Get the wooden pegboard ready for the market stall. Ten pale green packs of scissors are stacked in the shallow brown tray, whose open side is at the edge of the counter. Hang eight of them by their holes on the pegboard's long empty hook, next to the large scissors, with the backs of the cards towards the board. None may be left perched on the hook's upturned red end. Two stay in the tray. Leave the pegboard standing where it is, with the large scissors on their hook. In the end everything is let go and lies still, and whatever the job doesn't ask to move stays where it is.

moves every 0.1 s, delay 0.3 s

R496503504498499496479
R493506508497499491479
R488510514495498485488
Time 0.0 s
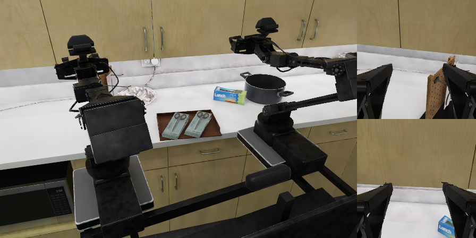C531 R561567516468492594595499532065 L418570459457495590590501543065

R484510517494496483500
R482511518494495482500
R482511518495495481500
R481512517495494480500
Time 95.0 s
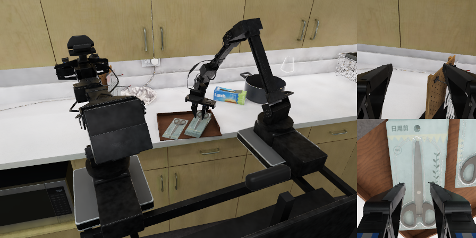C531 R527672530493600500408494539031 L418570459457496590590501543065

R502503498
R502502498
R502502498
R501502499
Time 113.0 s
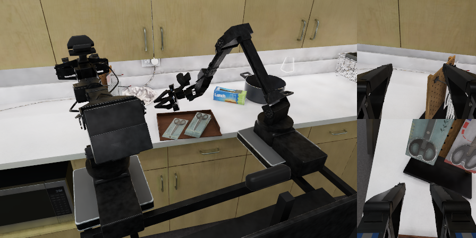C531 R473645520405530495486473595031 L418570459457496590590501543065

R533509503505494488500
R537511502507492485500
R543514503508490483500
R546515505509490482500
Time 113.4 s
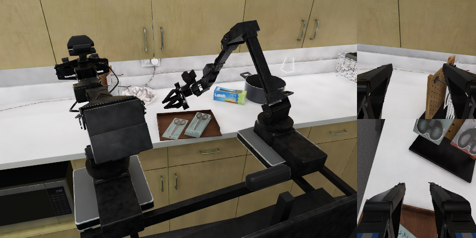C531 R483648522410543490474469592031 L418570459457496590590501543065

R545517505509490482500
R543516505509490482500
R541517504509490482500
R539516506509490482500
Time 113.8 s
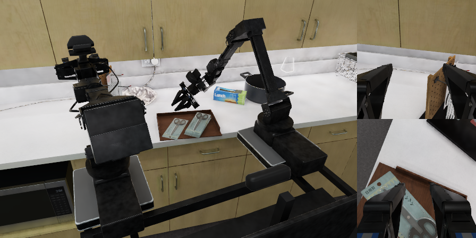C531 R496653523422561484457466584031 L418570459457496590590501543065

R537516507509489482500
R535516507510489482500
R532515508510489483500
R529515508510490483500
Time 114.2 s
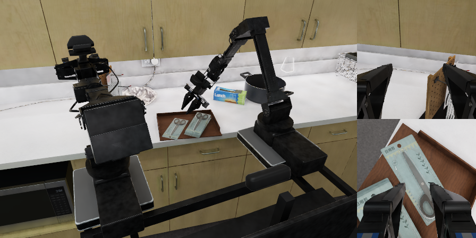C531 R509659524439577482439469573031 L418570459457496590590501543065

R527516508510490483500
R523516506510489483500
R514512502507492488500
R510512501506492489500
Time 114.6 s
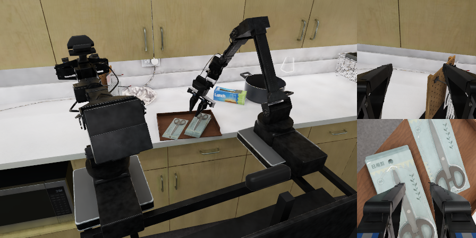C531 R519665527459590484425476562031 L418570459457496590590501543065

R510513501506493489500
R510515501505493489500
R507513498503495492500
R506512499503495493500
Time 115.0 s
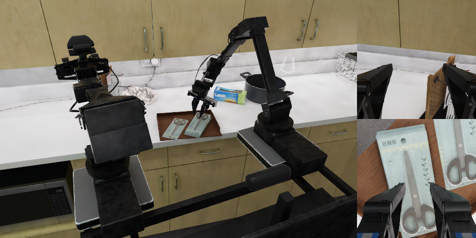C531 R524667528472595489417482553031 L418570459457496590590501543065

R506512499503495493500
R506513498503495492500
R505511498502496494500
R504512497501496494500
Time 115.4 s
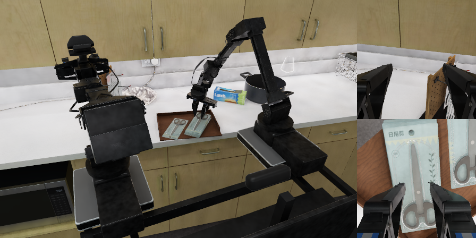C531 R526670529483598494412488546031 L418570459457496590590501543065

R505513498502497494500
R503511498501497496500
R503508497
R503506498
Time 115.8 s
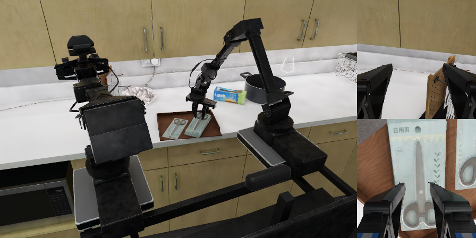C531 R527672529490599497409493541031 L418570459457496590590501543065

R503506498
R503506498
R504506497
R503504498
R502502499
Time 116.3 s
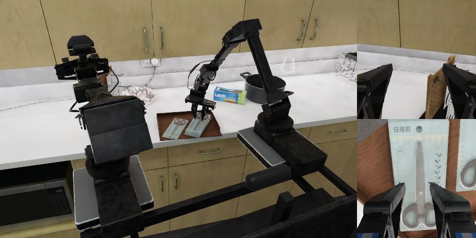C531 R527674529492600498409494540031 L418570459457496590590501543065

R502502499
R502502499
hold
hold
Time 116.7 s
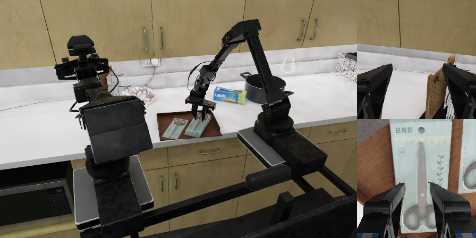C531 R527674529493600497408495540031 L418570459457496590590501543065

hold
R501500498
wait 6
R497505502
R494509504
R493511506
R492506507
R493505505502500501500
R493506505
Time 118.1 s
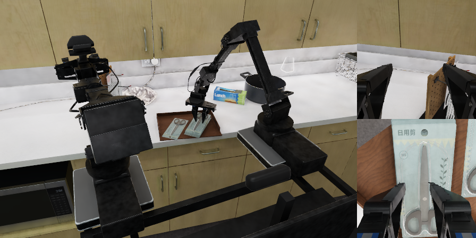C531 R527677529494600496408496539031 L418570459457496590590501543065

R493506504
R494506503
R494505502
R494505502
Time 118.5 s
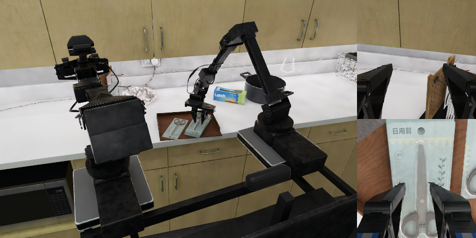C531 R527679530493600497408495539031 L418570459457496590590501543065

R495505502
R495503502
R495503502
R495503502
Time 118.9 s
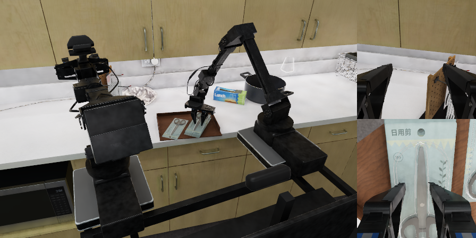C531 R526681530493600497408495539031 L418570459457496590590501543065

R495502502
R495503501
R495503501
R495503501
R496503501
R496503501
R495503501
R495503501
R496503501
R496503501
R496503501501500500494
R495503501501500500494
R496503502501500500488
R497503501500500500488
R497503500500500500488
R500503500500501500489
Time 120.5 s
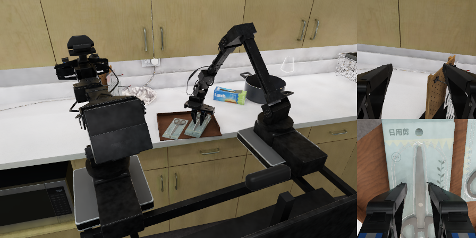C531 R526681530493600498408494539025 L418570459457496590590501543065

R499502500500501500494
R500502499499500500494
R500499500500500500494
R499495500500501500504
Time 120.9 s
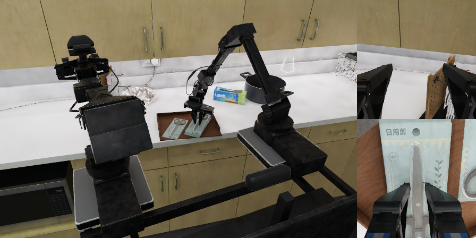C531 R525681530493600498408494539019 L418570459457496590590501543065

R500490500
R500485499
R499485500
R498487502
R497489503
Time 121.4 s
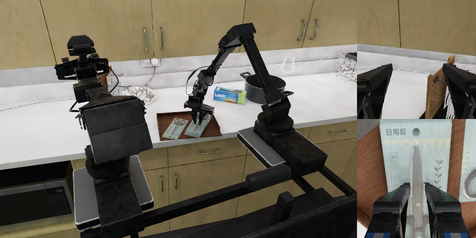C531 R525681530493600497408495540019 L418570459457496590590501543065

R498491503
R497490504
R498493502
R499496501
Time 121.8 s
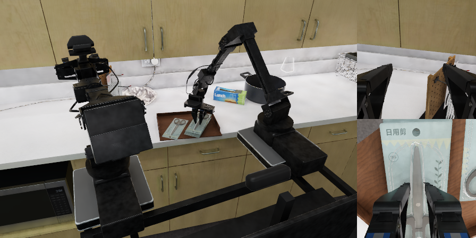C531 R526679529494600497408496540019 L418570459457496590590501543065

hold
hold
hold
hold
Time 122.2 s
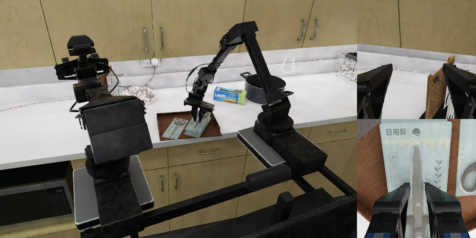C531 R525677530493600498409494540019 L418570459457496590590501543065

R499493499498501502500
R498485499497502505500
R497478500496505509500
R497477501495508511500
R495477500493509512500
R493477499493509513500
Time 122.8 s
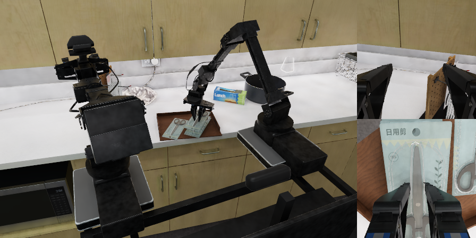C531 R524674529489599496409492541019 L418570459457496590590501543065

R491478498493509513500
R489479497493510513500
R487479497493509513500
R486480497493509513500
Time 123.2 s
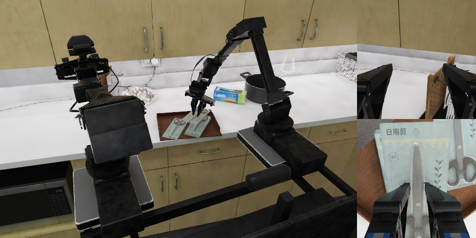C531 R522666529475596490415483550019 L418570459457496590590501543065

R485481497493509514500
R484481497493509514500
R482482498493510514500
R481482497493510513500
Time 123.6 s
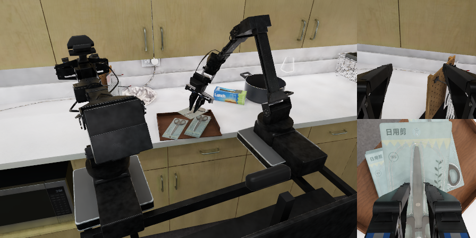C531 R517660527462591486423477559019 L418570459457496590590501543065

R480483497493509513500
R479483497493509513500
R478483497493509514500
R477484496493509514500
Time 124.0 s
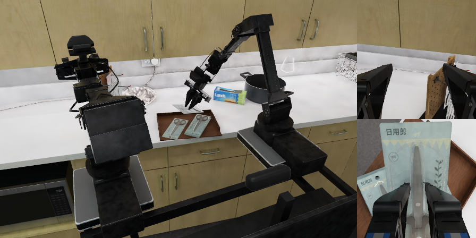C531 R510653525445582483435470570019 L418570459457496590590501543065

R476485496493509514500
R474485495493509514500
R473485494494508513500
R473487494493508513500
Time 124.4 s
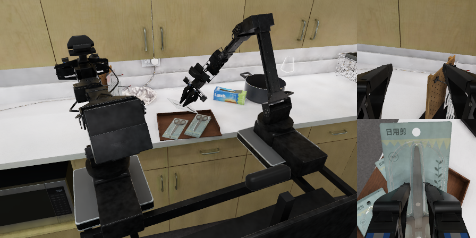C531 R503648524432571484447468579019 L418570459457496590590501543065

R473488494493508514500
R473489494493509514500
R474492494492509513500
R474495494491509513500
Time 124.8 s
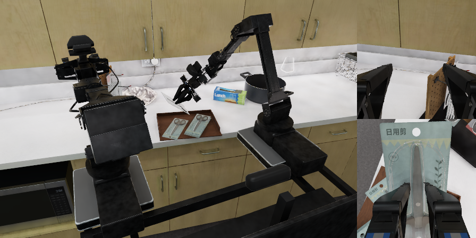C531 R494642522420559486460466585019 L418570459457496590590501543065

R474497494491509513500
R475498494491508513500
R475499495491508512500
R475500496491508512500
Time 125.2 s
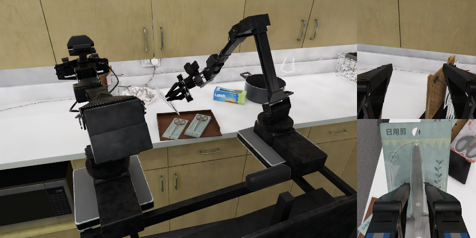C531 R486638520412546490473467590019 L418570459457496590590501543065

R476501496491509513500
R477501497492509513500
R478501497492509513500
R479501498492509512500
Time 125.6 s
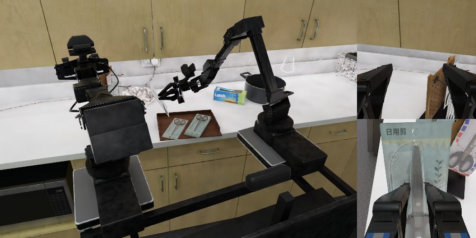C531 R476634518404529496488473596019 L418570459457496590590501543065

R480502499492509512500
R480503499492508512500
R481503501492509513500
R481501503493509513500
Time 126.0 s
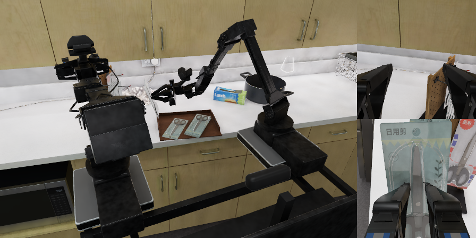C531 R469633516401514504502481598019 L418570459457496590590501543065

R483501503494508512500
R485501504495507512500
R487502505496507510500
R489503505497506508500
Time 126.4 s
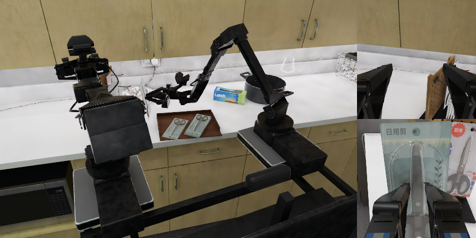C531 R462632516401501513513491599019 L418570459457496590590501543065

R487506505498504505500
R486508505500502502500
R489507505
R490508504
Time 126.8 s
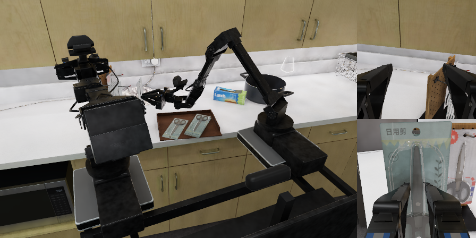C531 R459632516402492520520498598019 L418570459457496590590501543065

R491508505
R491509503
R491508503
R491507503
